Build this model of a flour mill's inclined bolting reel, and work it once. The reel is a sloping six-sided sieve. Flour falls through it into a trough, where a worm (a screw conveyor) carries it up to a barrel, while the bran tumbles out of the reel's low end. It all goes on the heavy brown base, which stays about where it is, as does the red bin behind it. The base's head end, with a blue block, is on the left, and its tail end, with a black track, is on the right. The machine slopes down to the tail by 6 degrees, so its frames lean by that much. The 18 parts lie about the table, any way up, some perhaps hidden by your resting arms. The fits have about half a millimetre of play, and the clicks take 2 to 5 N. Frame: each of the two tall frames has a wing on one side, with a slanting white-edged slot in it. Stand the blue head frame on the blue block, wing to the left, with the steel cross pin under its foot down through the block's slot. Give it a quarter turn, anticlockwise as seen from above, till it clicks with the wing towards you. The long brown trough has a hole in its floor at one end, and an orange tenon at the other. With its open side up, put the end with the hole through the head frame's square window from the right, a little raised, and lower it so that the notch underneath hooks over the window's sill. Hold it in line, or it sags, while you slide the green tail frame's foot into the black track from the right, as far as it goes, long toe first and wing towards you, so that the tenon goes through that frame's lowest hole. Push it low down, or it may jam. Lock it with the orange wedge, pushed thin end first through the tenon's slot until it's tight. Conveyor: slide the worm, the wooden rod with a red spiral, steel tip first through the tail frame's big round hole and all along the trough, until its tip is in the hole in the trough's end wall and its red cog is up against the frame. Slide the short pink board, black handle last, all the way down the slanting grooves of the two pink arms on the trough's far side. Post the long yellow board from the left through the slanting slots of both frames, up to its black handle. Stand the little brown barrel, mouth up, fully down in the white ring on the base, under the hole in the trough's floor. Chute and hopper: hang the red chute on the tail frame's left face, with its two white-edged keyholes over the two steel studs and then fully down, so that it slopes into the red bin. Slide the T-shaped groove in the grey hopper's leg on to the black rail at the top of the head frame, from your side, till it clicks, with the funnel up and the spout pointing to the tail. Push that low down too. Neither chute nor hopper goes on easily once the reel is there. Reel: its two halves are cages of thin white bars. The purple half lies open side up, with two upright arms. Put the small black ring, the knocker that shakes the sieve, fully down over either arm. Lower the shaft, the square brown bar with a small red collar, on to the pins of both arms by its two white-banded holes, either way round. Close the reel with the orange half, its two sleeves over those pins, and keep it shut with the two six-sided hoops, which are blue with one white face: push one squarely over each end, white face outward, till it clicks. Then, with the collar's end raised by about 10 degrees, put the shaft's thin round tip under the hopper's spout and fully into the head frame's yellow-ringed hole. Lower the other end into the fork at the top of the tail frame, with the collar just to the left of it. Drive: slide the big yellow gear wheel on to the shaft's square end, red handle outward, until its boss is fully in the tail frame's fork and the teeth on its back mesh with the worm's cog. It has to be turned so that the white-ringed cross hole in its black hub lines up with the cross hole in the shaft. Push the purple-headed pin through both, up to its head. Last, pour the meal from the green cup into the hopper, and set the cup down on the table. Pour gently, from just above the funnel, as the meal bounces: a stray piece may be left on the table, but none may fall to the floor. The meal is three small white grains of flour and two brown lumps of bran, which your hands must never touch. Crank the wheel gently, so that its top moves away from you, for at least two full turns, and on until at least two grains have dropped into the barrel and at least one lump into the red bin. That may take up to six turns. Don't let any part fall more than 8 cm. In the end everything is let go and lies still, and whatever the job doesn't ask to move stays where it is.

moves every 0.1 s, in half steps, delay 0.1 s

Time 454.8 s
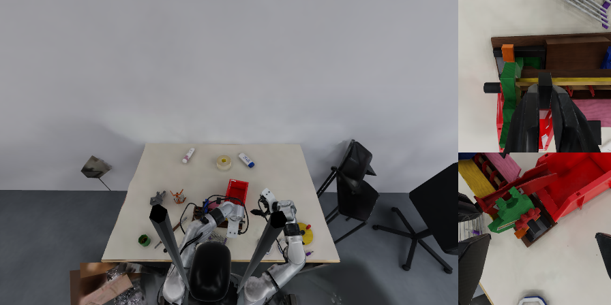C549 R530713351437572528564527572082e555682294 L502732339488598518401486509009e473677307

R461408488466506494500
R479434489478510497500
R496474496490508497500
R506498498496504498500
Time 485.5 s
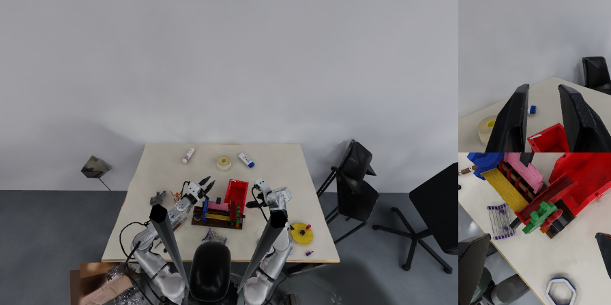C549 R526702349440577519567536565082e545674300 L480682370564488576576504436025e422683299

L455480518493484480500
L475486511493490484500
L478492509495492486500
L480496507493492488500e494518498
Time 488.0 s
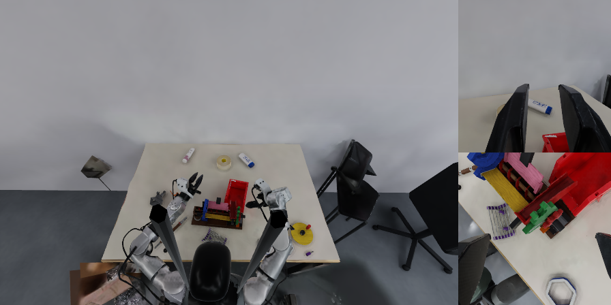C549 R526702349440577519567536565082e545674300 L463683377544489589587481454025e418690297

L433512517487478479500
L427520518483476479500e489522489
L437518515485478481500e492526492
L438512511487480481500
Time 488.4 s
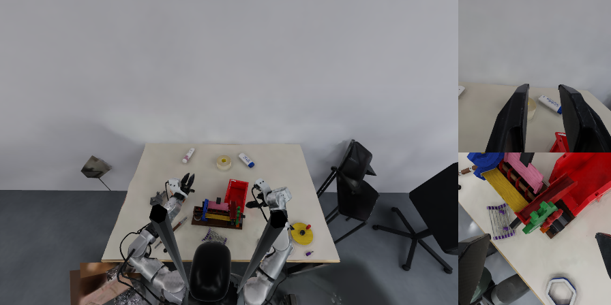C549 R526702349440577519567536565082e545674300 L451689380530495595590467470025e416693295

L436510509489478481500
L440518509487480483500
L438520507487480483500
L438526505487480481500
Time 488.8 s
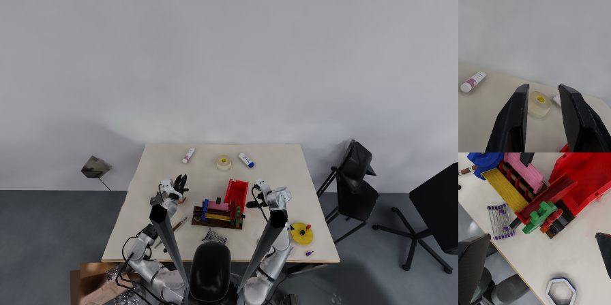C549 R526702349440577519567536565082e545674300 L441692381519500598589458483025e415697294

L444528505487480483500
L444526503487480481500
L440534501485478481500
L444536499487480483500
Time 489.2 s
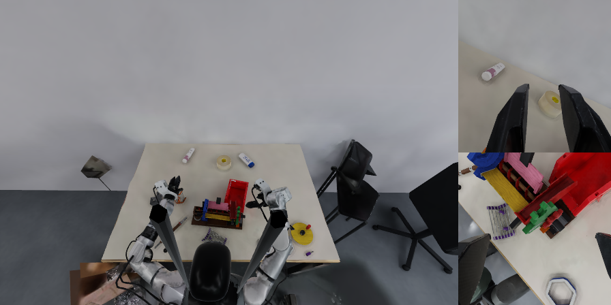C549 R526702349440577519567536565082e545674300 L431700382506509599586448500025e415702292

L444536497487480485500
L446546493485480483500
L450548493485480483500
L451548490485480485500
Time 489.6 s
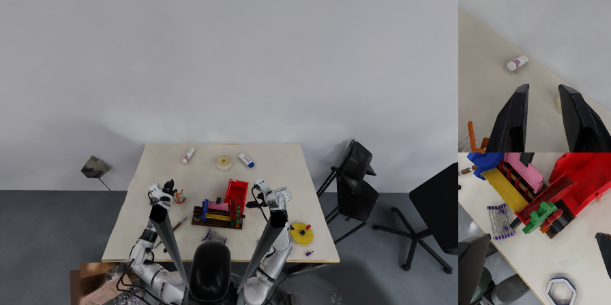C549 R526702349440577519567536565082e545674300 L421709381494518598580442516025e415706291

L451552488483480485500
L455554488483480485500
L457556484483480485500
L457560482483480487500
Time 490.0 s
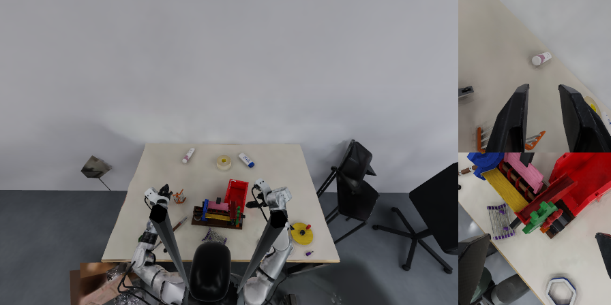C549 R526702349440577519567536565082e545674300 L413719379483529594571438532025e415711290

L459560480483482487500e510532493
L463562478483482487500e512534493
L463562476483480489500
L463554476484480493500
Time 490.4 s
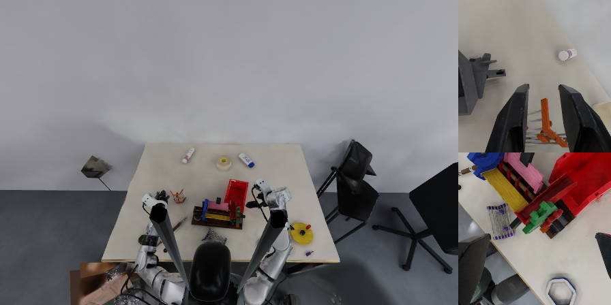C549 R526702349440577519567536565082e545674300 L406731375476541588560436547025e417716289

L477536483488488497500
L483532485490490497500
L487532485492492496500e514526497
L487534485492492494500e516530497
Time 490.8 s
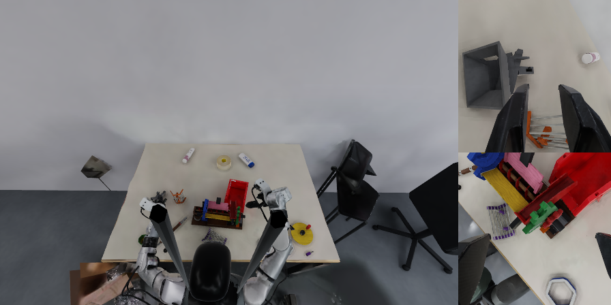C549 R526702349440577519567536565082e545674300 L402738372470548583553437556025e418718288

L487524487492494500500
L485512489494494502500
L496514492494498502500
L498516494496498500500
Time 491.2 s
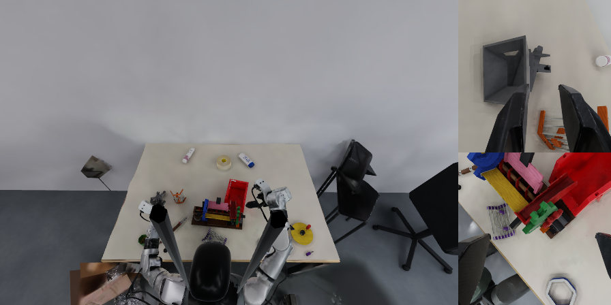C549 R526702349440577519567536565082e545674300 L400742370468552579550438561025e420722288

L498514494496498500500e514518501
L498514494496498500500e516520501
L498512492
L496500496
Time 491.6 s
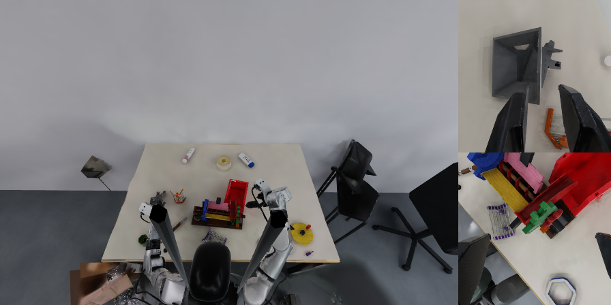C549 R526702349440577519567536565082e545674300 L398745368467554577547438564025e421724288

hold
L508496504
L508496504
L508496504
L508496504
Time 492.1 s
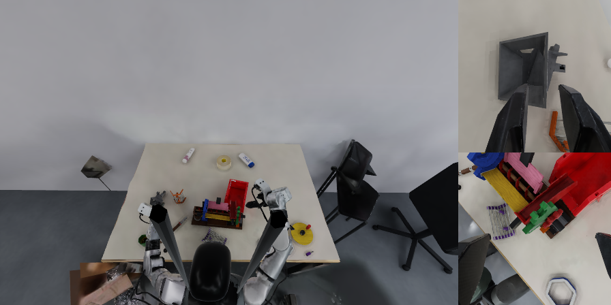C549 R526702349440577519567536565082e545674300 L398745368466554577547439564025e422724288

L504498502
L502498500
hold
hold
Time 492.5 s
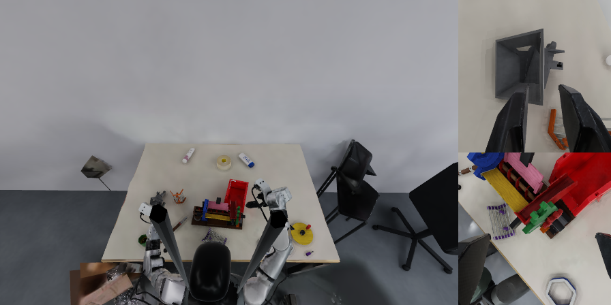C549 R526702349440577519567536565082e545674300 L399745368467554578549439563025e422724288

hold
hold
L489512517498496500500
L480522533498494502500
L476532539496494500500
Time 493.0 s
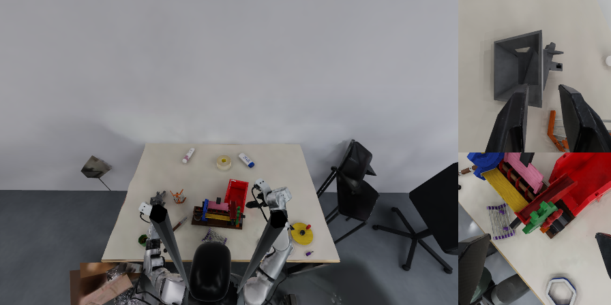C549 R526702349440577519567536565082e545674300 L397745371466553578548439563025e423723290

L480542535
L487532519
L493530512
L495522514
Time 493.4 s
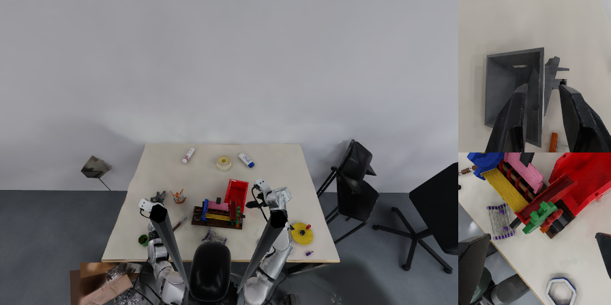C549 R526702349440577519567536565082e545674300 L394750376464555576547440565025e426718298

L499514514
L500514502
L504508500498502502474
L508500504500502502474
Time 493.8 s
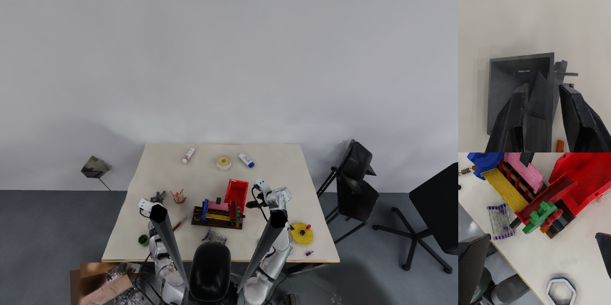C549 R526702349440577519567536565082e545674300 L393751377464555576546440565013e427716301

L508502504500502502487
L508506502498502500495
L506508500
L506508500
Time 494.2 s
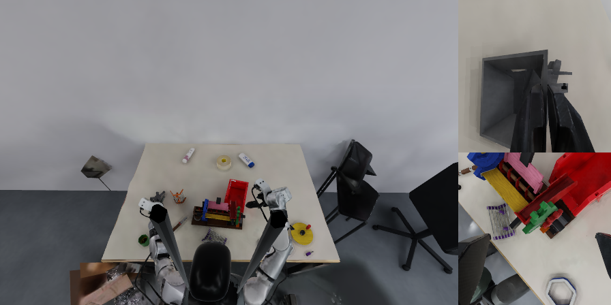C549 R526702349440577519567536565082e545674300 L393750378464553577547440564004e427716301

L506498500
L506486500
L506470500
L500458502
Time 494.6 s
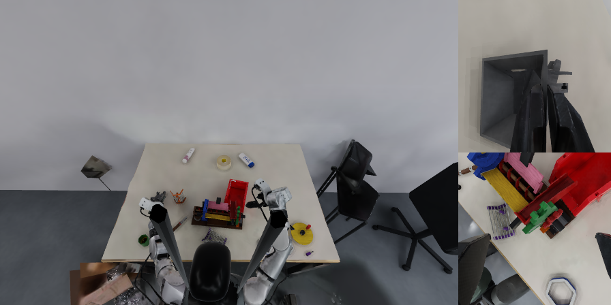C549 R526702349440577519567536565082e545674300 L394750377464556575549443566004e427716300

L498462504
L496468506508498498496
L496476506508498498495
L494480504508498498495
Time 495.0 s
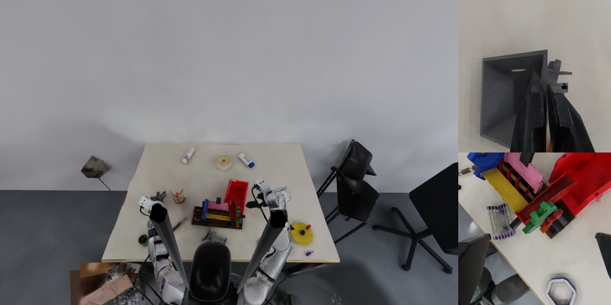C549 R526702349440577519567536565082e545674300 L395747377465557574549443567004e426716299

L492480504508498500495
L492480506508498500495
L494484504508498500495
L496490504
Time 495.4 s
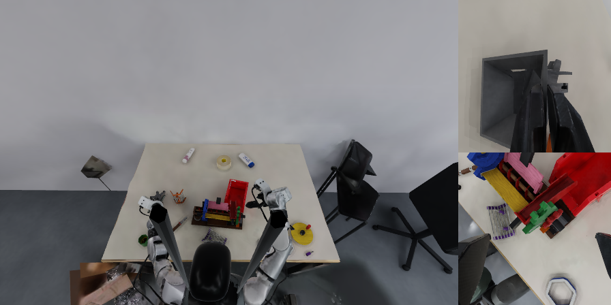C549 R526702349440577519567536565082e545674300 L394746377464556575548442566004e425716299

L498492504
hold
hold
hold
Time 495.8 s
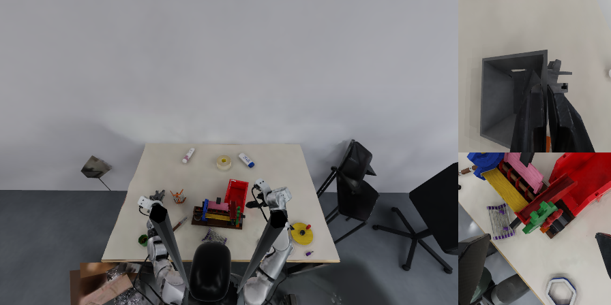C549 R526702349440577519567536565082e545674300 L394745377464554576548441565004e425716299

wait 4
L494482502501510512495
L488464507503520524495
L492454508502530534495
L503456510502534536496
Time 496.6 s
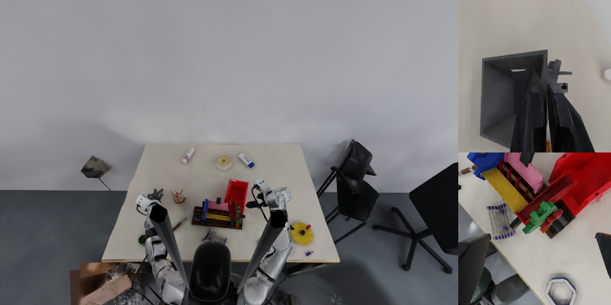C549 R526702349440577519567536565082e545674300 L391740378465549580559444559004e423714298

L510458509500536534495
L514462507500536534495
L522466505498536532495
L528464507498536530495
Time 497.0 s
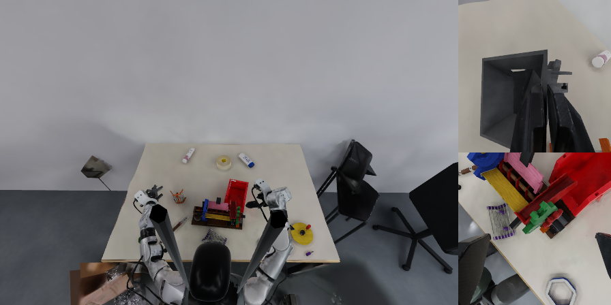C549 R526702349440577519567536565082e545674300 L393732380474541587579457543004e420711297

L536468504495538528496
L542470504497538528495
L552466503499538528495
L558466503501538526495
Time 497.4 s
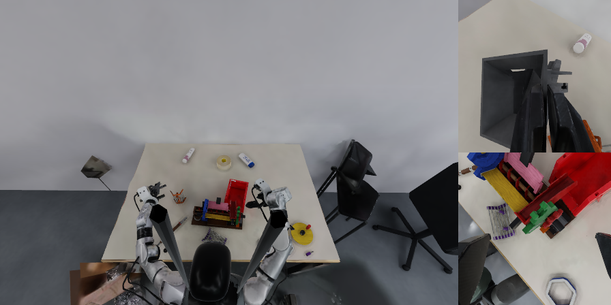C549 R526702349440577519567536565082e545674300 L400725381488538592593472524004e418708295

L566468501501540524495
L570470500501540524495
L576468498503540524495
L576466498503538524495
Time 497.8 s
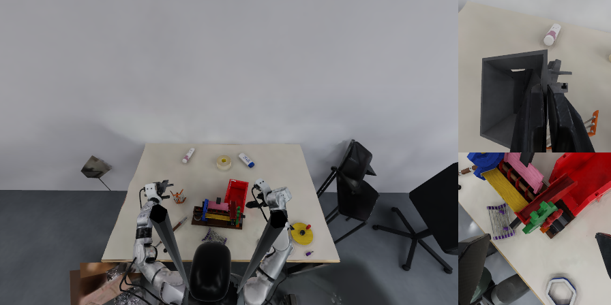C549 R526702349440577519567536565082e545674300 L413719381506537593599486499004e416705294

L576468492505538524495
L572470490505536524495
L567474487503536526495
L565476485503536526496
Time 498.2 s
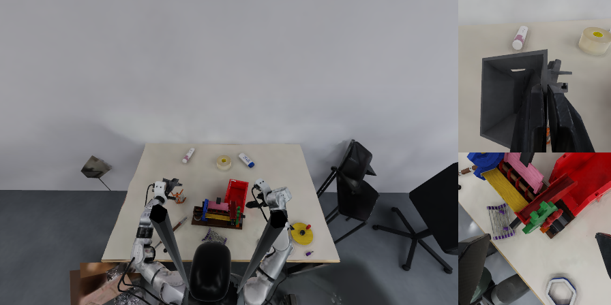C549 R526702349440577519567536565082e545674300 L426714380523537590597500475004e415703293

L559480481503536528496
L555484479503534528496
L551486477501534528496
L547488478502532530496
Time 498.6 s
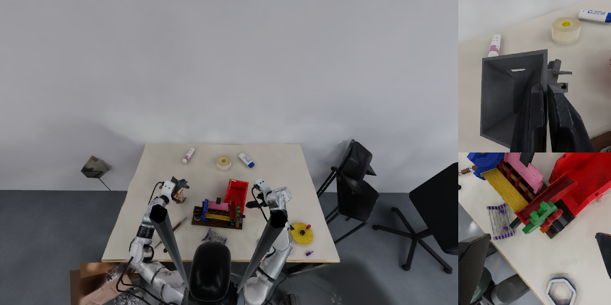C549 R526702349440577519567536565082e545674300 L438711376537540583587516453004e415699293

L539492476500532530496
L535496474500530532496
L529496473498530532496
L527498471498530532496
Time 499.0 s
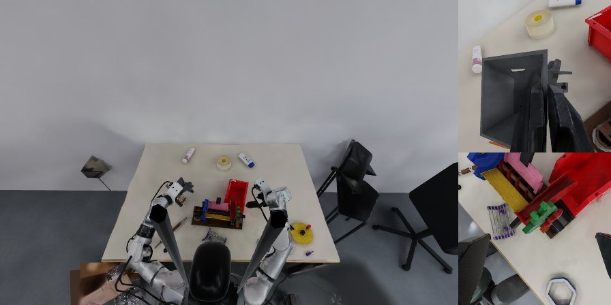C549 R526702349440577519567536565082e545674300 L445710371546549574571531436004e415696293

L524494467500528532496
L524494463502530532496
L526486459502532530496
L528484457504532530496
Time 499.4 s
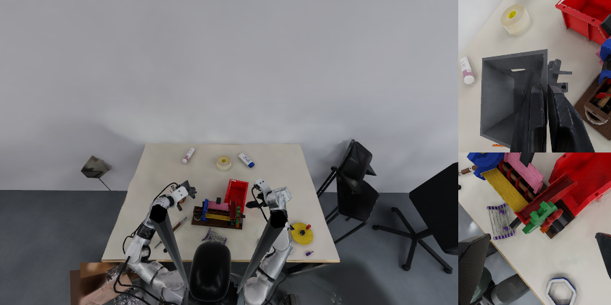C549 R526702349440577519567536565082e545674300 L450709363550559563549541423004e414692292

L528482453505532528496
L527482449505532528496
L527480447505534528496
L527480443507534528496
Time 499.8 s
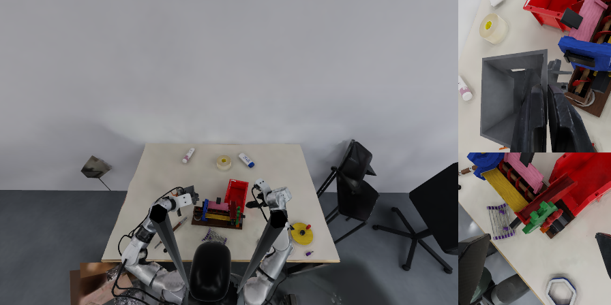C549 R526702349440577519567536565082e545674300 L456706354551567553524549416004e413689289

L525484441507532528496
L523486443507530526496
L516490463507520518496
L515494471507516514496
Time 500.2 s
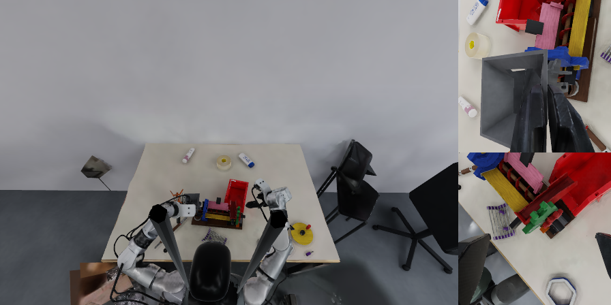C549 R526702349440577519567536565082e545674300 L460705343550574545498552415004e413686287

L515494475507514512496
L515494477507514512496
L509492488506508506496
L508496502
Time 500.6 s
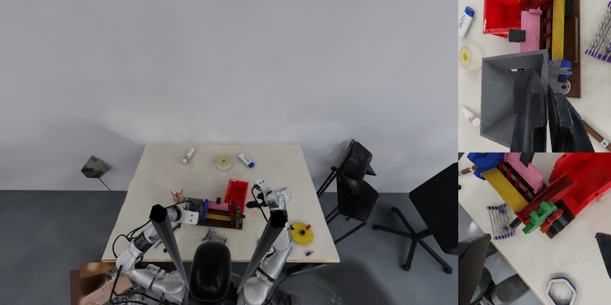C549 R526702349440577519567536565082e545674300 L463706337548578541486553416004e412686286

L510498509
L513502513504496498496
L511504513504496498496
L511504513504494498496
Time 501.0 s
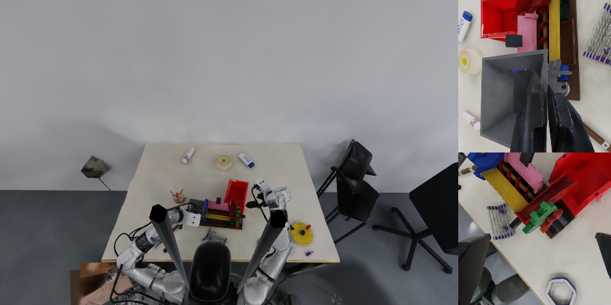C549 R526702349440577519567536565082e545674300 L465707337548578541485553417004e413686287

L511504513504494496496
L507502514502496496496
L503496514e505512512
L499496512
